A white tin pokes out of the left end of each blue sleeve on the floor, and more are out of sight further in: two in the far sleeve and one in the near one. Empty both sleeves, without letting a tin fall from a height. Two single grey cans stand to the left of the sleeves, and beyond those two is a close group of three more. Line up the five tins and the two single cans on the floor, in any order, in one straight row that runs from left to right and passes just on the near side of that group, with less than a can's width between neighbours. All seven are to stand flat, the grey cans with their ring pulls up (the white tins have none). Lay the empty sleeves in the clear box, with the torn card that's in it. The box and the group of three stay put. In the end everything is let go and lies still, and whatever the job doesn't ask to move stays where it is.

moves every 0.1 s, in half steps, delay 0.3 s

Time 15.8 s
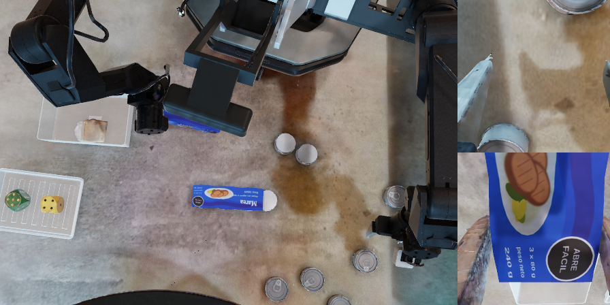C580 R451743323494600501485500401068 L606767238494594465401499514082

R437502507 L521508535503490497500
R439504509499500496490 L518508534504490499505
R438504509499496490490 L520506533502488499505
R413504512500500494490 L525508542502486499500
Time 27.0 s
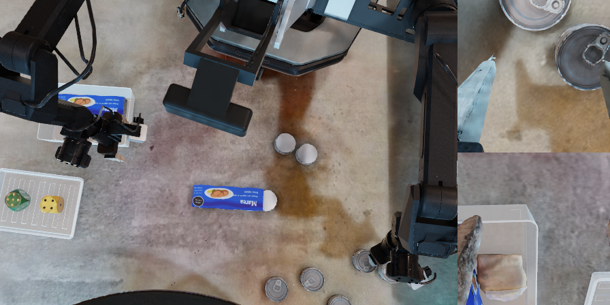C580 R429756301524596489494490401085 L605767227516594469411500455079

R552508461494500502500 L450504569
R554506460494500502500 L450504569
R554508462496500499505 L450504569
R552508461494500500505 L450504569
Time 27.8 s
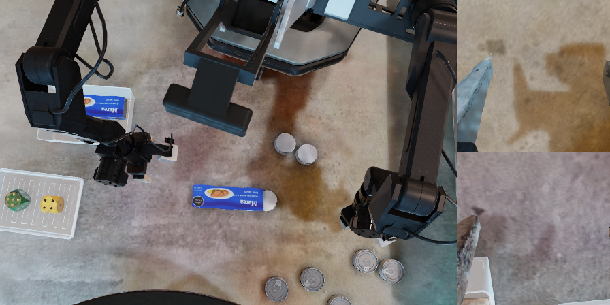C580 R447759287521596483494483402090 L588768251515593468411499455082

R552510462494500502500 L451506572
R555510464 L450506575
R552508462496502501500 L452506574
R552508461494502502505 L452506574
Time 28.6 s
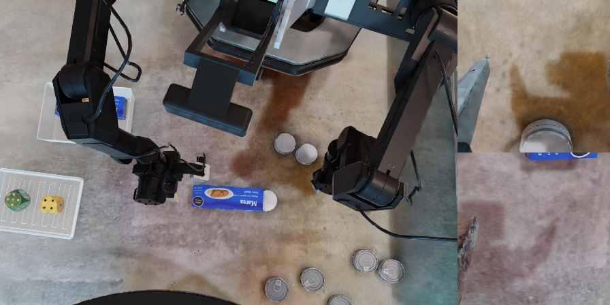C580 R466763275518596478494479402093 L571769276516594468411499454087

R532502476 L467504550
R525502481 L475504543
R519502483496500501500 L480502534
R516500486 L484502527500500500505
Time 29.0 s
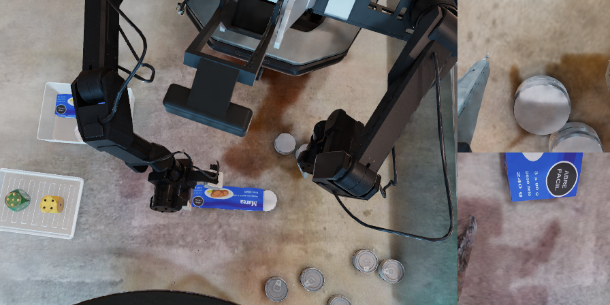C580 R473765270518596477494478403094 L563769287516594469411500454087

R517500488 L485502522500500500505
R515498488 L486502522
R513498489 L488502519
R513498489 L490502519
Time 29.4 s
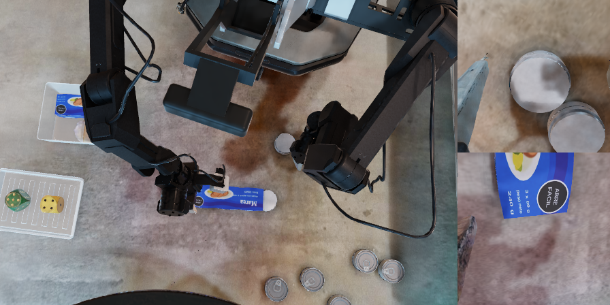C580 R476766268517596476495477403094 L560770292516594469411500454090

R513500489 L489502517
R511500490 L491500516
R508498493 L493500511
R504496494 L496502506
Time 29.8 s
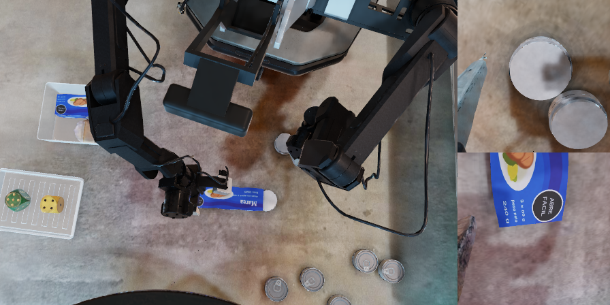C580 R478766266517596476495477403094 L558770295516594469411500454091

R502496495 L498502505
R502496495 L499502504
R502496495 L499502504
R501496497 L499500504
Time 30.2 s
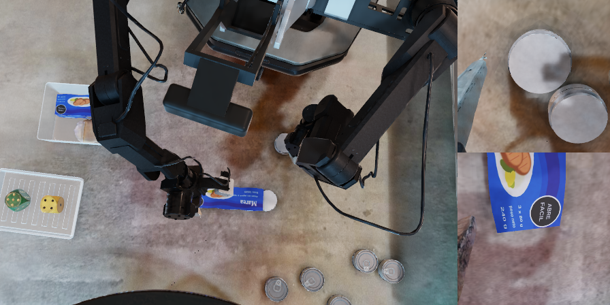C580 R479766266517596476495477403094 L557770296516594470411500455091

hold
hold
hold
hold
R514514504 L504518499
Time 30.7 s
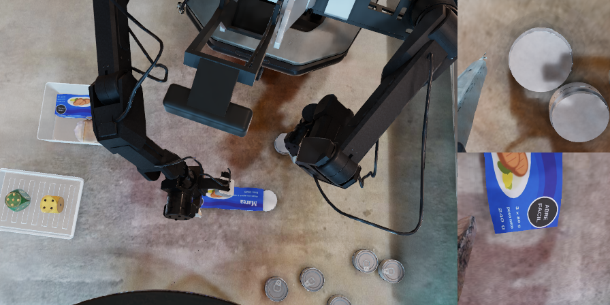C580 R479766265517595476495476403094 L557770297516594470411500455091

R525530506 L508536497
R524550508 L510548499
R512562509 L511550496
R502560506500500500495 L508544497500500500495
R494556502499502503495 L505538496500500500495
R494534500499500503460 L504524499502500499460
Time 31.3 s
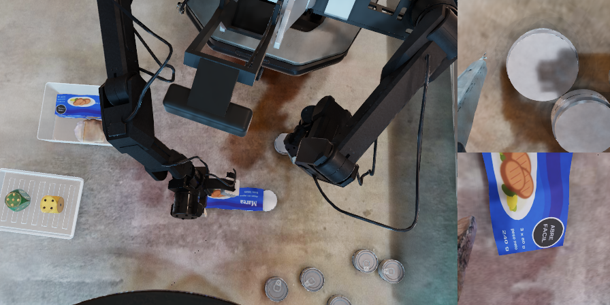C580 R483771266517595475494476403094 L558776297516594469411500454091

R496514501500500500460 L503510497500500500460
R496502501502500499460 L502502495500500500460
R496502501502500499460 L503502497500500500460
R497502503500498500460 L503502497500500500460
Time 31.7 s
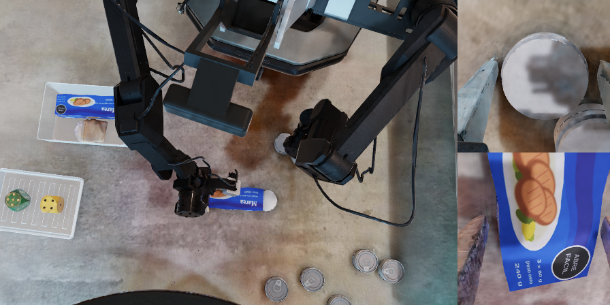C580 R484780266516595475494476403077 L558781297516594469411500454074

R497502503500498500460 L503502497500500500460
R494490502502502506490 L503484497
R494482500502506512490 L503466497
R493470505504508518490 L501446491
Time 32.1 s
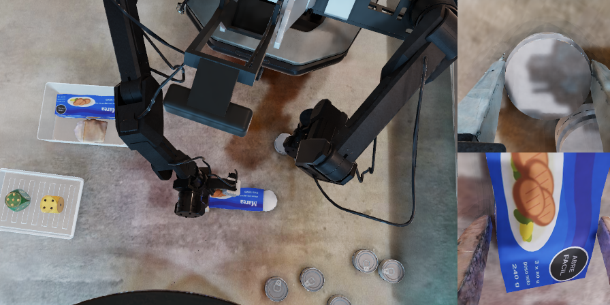C580 R484780266517595475494476403072 L558782297516594470411500455062

R497462503502510518490 L498434484
R499462498501508515490 L496442478
R502468495500506511490 L496454478
R504478492499504504490 L497474486
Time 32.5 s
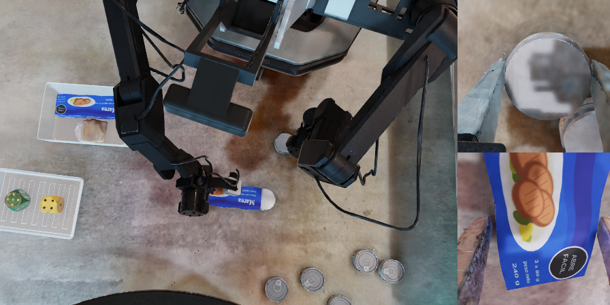C580 R482778268507597478492478403072 L559776297516594471411501455062

R503484490 L497486492
R500488489 L497494499
R502488489 L497494499
R502488489 L497494497
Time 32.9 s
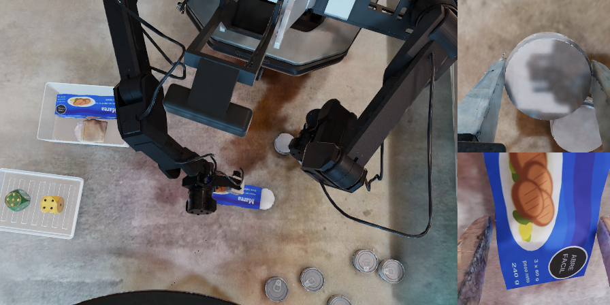C580 R482775270500598480490480403071 L559770294515594470411500454062

R502488489 L497494497
R503490490 L497496499
R503490490 L497496499
R502492493
R502494493
